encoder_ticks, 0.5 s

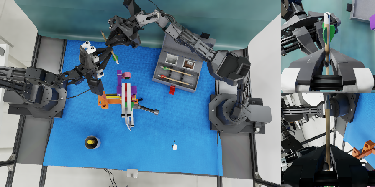R joints -29 26 -40 48 62 44, 166 119 368, -31 81 -50, 2 -52 -85, 5. L joints -2 -26 36 86 45 -18, 133 109 376, 69 -71 -15, -28 -7 -96, 5. Camera -195 -21 1047, 25 1 -97, 8 -100 1
1718,2348,1598,2590,2757,2552,5,2023,1747,2455,3029,2560,1840,5

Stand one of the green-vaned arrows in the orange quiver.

1717,2352,1590,2588,2765,2555,26,2020,1745,2454,3029,2554,1847,0
